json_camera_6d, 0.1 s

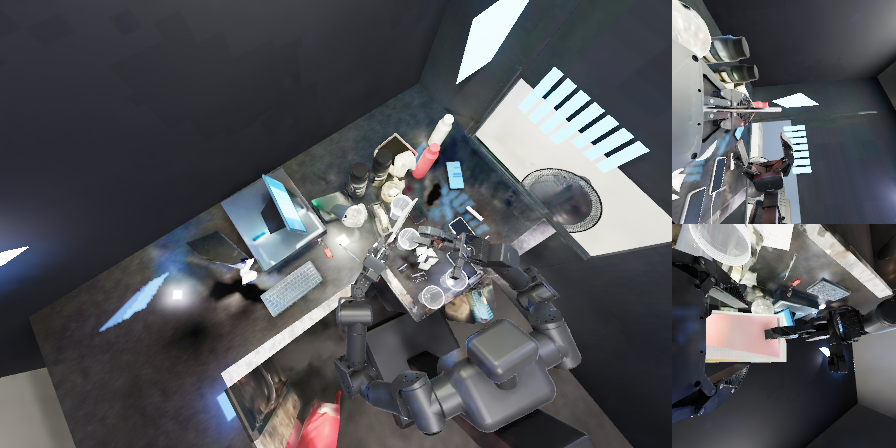R 286 32 1042, -95 -26 16, -7 -33 -94, 102. L 212 42 1052, 55 -82 13, 83 55 -6, 7. Camera 1325, 0 -28 -96
{"right": {"position": [0.286, 0.032, 1.042], "rotation": [-0.295, 0.908, -0.299, -0.067, -0.332, -0.941], "gripper": 0.102}, "left": {"position": [0.212, 0.042, 1.052], "rotation": [0.025, -0.140, -0.990, 0.833, 0.550, -0.057], "gripper": 0.007}}

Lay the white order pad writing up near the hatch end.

{"right": {"position": [0.296, 0.031, 1.049], "rotation": [-0.319, 0.908, -0.270, -0.049, -0.300, -0.953], "gripper": 0.085}, "left": {"position": [0.216, 0.045, 1.051], "rotation": [0.262, -0.019, -0.965, 0.802, 0.561, 0.207], "gripper": 0.000}}
